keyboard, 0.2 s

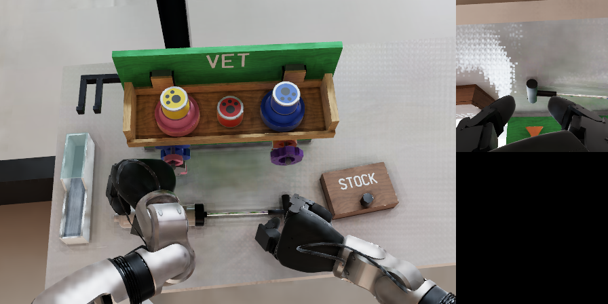R 102 741 234, -4 76 65, -100 -1 -5, 37, tips -12 61 129, -14 106 127, -47 42 59. L -133 722 249, -29 94 -16, -7 15 99, 59, tips 11 51 126, 12 120 134, 45 42 55. Camera 776, 0 90 44, 100 0 0

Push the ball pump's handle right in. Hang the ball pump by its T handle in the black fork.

R> f8 w6 x4 L> a2 f6 x3
